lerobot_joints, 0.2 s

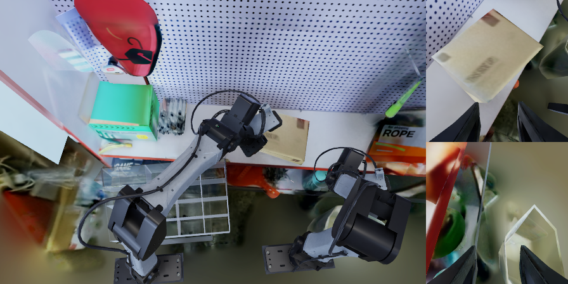R joints -34 94 30 1 43 48, 181 -487 427, -9 -75 -65, -100 7 5, 43. L joints -43 108 93 -39 15 18, 334 -136 591, 25 -58 -77, -91 -41 1, 38. Camera 12 15 1300, 41 -1 -91, -8 -100 -2
{"right_j1.pos": -33.6, "right_j2.pos": 94.2, "right_j3.pos": 30.4, "right_j4.pos": 1.4, "right_j5.pos": 42.9, "right_j6.pos": 48.2, "right_grip.pos": 44, "left_j1.pos": -42.6, "left_j2.pos": 107.5, "left_j3.pos": 93.1, "left_j4.pos": -38.6, "left_j5.pos": 14.7, "left_j6.pos": 17.9, "left_grip.pos": 39}

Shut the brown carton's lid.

{"right_j1.pos": -33.6, "right_j2.pos": 94.2, "right_j3.pos": 30.4, "right_j4.pos": 1.4, "right_j5.pos": 42.9, "right_j6.pos": 48.2, "right_grip.pos": 44, "left_j1.pos": -42.6, "left_j2.pos": 105.9, "left_j3.pos": 93.7, "left_j4.pos": -38.8, "left_j5.pos": 14.7, "left_j6.pos": 17.2, "left_grip.pos": 40}
